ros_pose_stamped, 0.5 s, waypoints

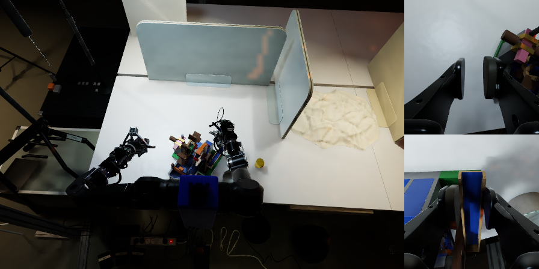R 380 -112 81, -9 2 -100, -52 -86 2, 27. L 319 271 238, 67 -19 -72, -9 -98 17, 21. Camera -200 -13 1278, 48 1 -88, 4 -100 1
right_pose: {position: {x: 0.3796, y: -0.1122, z: 0.0813}, orientation: {x: -0.962, y: 0.268, z: 0.045, w: 0.000}}
right_gripper: {position: 0.0270}
left_pose: {position: {x: 0.3193, y: 0.2710, z: 0.2384}, orientation: {x: 0.926, y: -0.012, z: 0.364, w: 0.096}}
left_gripper: {position: 0.0212}

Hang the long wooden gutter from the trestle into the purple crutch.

right_pose: {position: {x: 0.3802, y: -0.1112, z: 0.0779}, orientation: {x: -0.964, y: 0.262, z: 0.041, w: 0.007}}
right_gripper: {position: 0.0128}
left_pose: {position: {x: 0.3192, y: 0.2708, z: 0.2384}, orientation: {x: 0.926, y: -0.012, z: 0.364, w: 0.096}}
left_gripper: {position: 0.0215}
